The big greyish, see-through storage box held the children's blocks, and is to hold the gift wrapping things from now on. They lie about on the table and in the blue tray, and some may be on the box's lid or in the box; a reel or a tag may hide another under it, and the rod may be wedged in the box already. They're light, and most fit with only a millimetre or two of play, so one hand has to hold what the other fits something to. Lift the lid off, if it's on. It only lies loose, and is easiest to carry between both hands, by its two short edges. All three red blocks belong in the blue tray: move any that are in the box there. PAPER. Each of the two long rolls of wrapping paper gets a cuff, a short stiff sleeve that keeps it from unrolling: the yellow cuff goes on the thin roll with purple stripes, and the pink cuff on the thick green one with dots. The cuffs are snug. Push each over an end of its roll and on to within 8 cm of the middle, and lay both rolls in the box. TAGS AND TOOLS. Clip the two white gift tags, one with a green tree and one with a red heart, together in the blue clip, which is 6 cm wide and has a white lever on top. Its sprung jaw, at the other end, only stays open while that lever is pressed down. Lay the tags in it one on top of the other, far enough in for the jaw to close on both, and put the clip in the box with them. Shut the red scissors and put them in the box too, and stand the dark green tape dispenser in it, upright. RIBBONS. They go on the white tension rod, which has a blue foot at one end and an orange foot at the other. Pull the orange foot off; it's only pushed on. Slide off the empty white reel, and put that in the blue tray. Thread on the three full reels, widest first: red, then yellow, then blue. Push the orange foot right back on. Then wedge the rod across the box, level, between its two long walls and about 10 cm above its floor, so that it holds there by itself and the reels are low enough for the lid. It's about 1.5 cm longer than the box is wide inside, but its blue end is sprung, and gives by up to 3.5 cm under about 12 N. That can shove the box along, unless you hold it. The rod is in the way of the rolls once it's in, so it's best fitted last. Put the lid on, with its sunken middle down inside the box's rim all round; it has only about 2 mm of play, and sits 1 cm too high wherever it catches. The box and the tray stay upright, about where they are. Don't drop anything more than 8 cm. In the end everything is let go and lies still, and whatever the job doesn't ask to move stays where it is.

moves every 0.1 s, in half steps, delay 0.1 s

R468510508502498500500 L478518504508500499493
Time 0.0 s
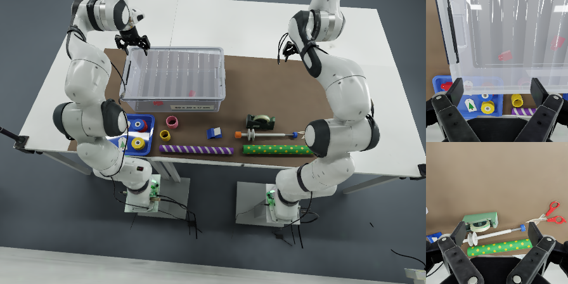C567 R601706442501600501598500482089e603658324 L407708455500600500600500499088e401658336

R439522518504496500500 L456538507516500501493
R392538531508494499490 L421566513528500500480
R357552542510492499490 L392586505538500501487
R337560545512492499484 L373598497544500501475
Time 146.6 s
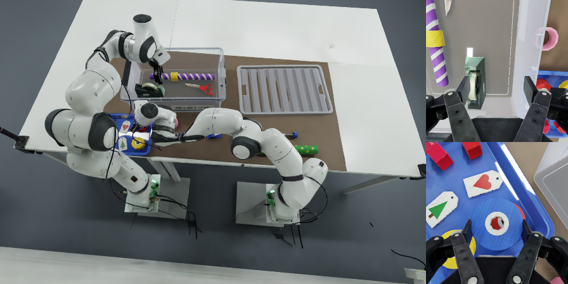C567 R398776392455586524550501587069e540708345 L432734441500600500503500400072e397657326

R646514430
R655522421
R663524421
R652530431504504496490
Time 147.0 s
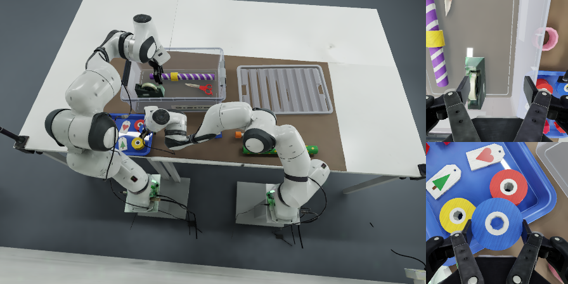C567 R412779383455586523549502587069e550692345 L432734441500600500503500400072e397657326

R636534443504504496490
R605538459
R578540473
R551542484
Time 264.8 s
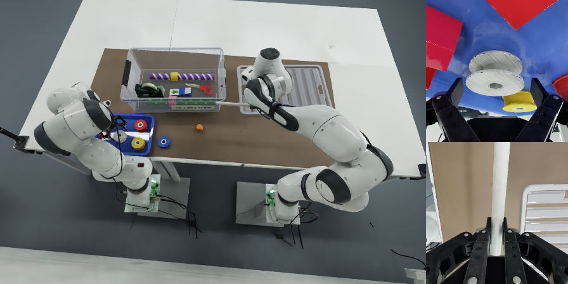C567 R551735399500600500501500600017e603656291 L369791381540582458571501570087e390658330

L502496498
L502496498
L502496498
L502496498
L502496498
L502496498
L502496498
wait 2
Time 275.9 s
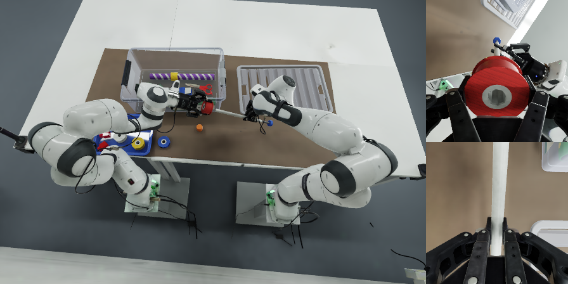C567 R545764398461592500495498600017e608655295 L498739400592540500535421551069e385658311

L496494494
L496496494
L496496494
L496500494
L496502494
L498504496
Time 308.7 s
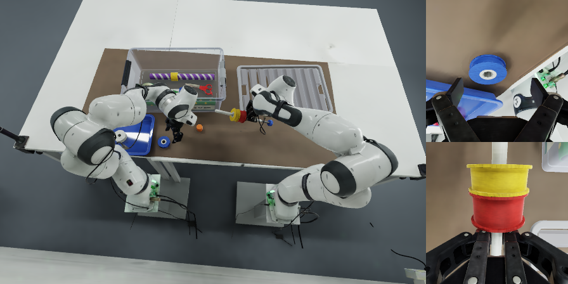C567 R545764398460592500495498600017e608656295 L438783374458586471549494413087e399656322

L469526516507498514500
L480510523509500509500
L486504525509500507500
L486502525509500507500
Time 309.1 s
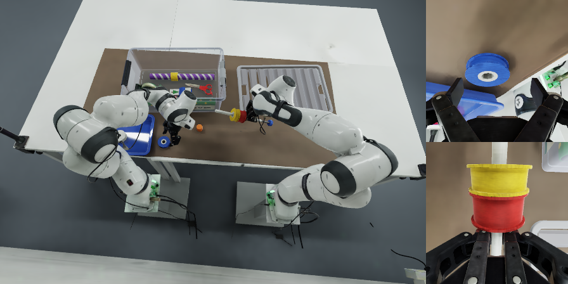C567 R545764398460592500495498600017e608656295 L436786373456585470550495413087e400656323

L486502525509500507500
L489502521507498508500
L495504512504498506500
L499504508
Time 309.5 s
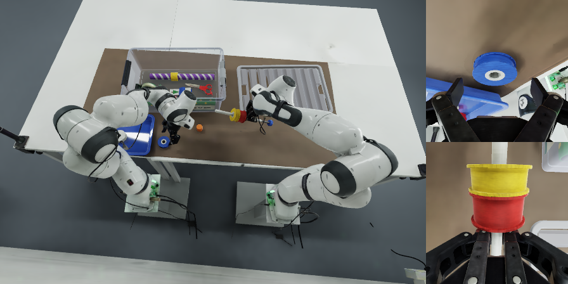C567 R545764398460592500495498600017e608656295 L434786376454585473550499413087e401656323

L502502506
L502500504
L502498504
hold
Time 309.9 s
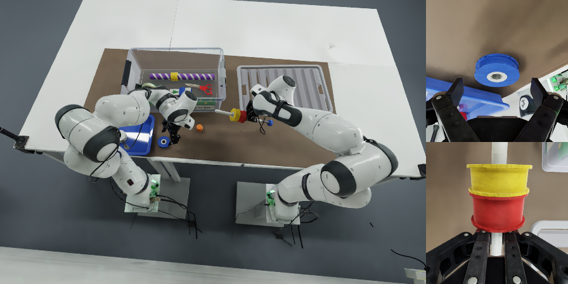C567 R545764398460592500495498600017e608656295 L434787376453584473550500413087e402656324

hold
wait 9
L487512491
L479528483
L471540480
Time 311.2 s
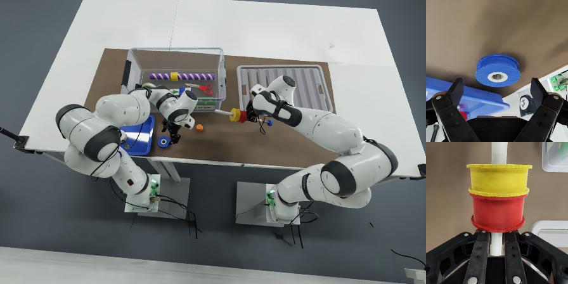C567 R545764398461592500495498600017e608656295 L434787376453584473550500414087e402656324

L471550480
L479542485
L489530493
L496520498
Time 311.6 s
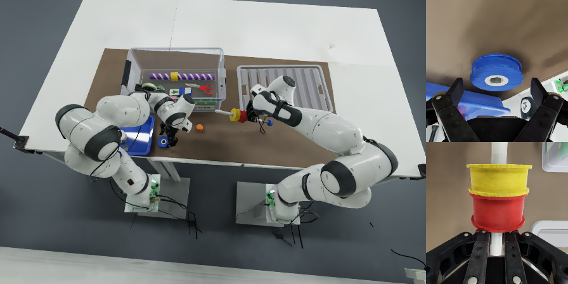C567 R545764398461592500495498600017e608656295 L430791373452583472550500414087e402656324

L500514502
L502512502
L502512502
L500512500
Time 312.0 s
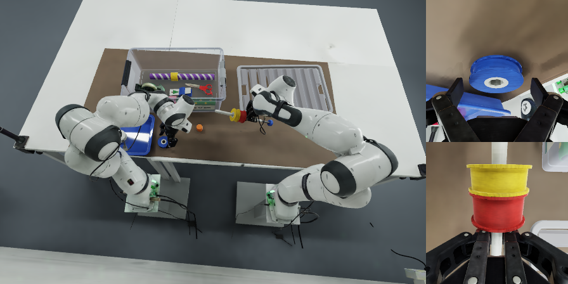C567 R545764398461592500495498600017e608656295 L430792374453584472550500413087e402656324

L500508500
L500504500500502500460
L500502500500502500460
L502500500500502500460
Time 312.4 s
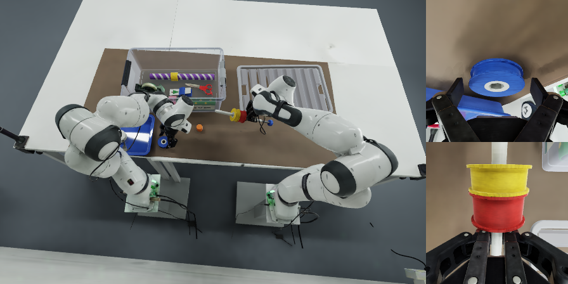C567 R545764398461592500495498600017e608656295 L429793374453584473550500413072e402656324

L502500500500500500460
L502500500500500500460
L502500500500500500460
L502500500500500500460
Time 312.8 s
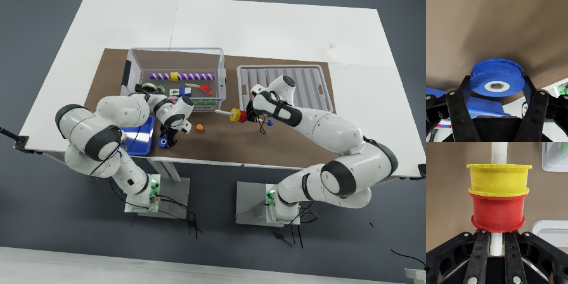C567 R545764398461592500495498600017e608656295 L430793374453584473550500413069e402656324

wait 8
L508468501500500496490
L514436503499500492490
L551402517500500472490
L586370526499500452490
L618354530497500432490
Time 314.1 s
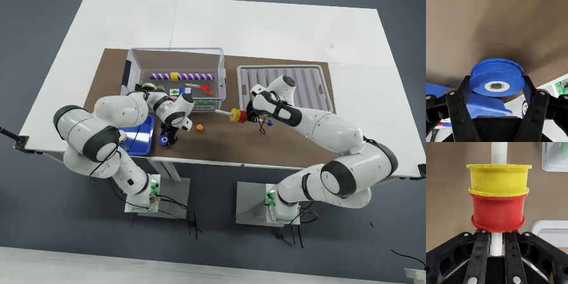C567 R545764398461592500495498600017e608656295 L435787378459588475550499414069e398656322

L632350531495500422490
L638354529494502418490
L640362528494502418490
L645368532496504416490
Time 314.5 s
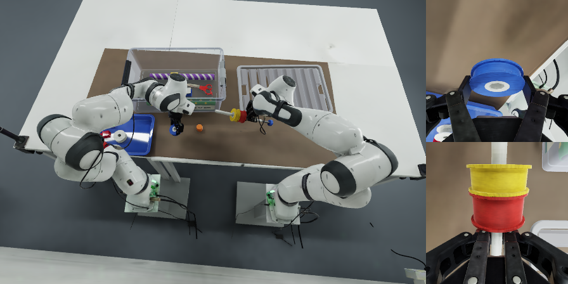C567 R545764398461592500495498600017e608656295 L454767385494597475548480415069e389657316

L649372536498504416490
L647376534498504418490
L643376532499504420490
L634384529499504428490
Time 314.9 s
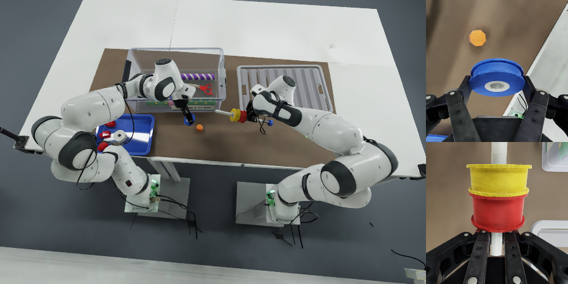C567 R545764398461592500495498600017e608656295 L475752393532591475538463415069e385658317

L628392527499506432490
L614424520501506450490
L603456515502506464490
L575476507500506478490
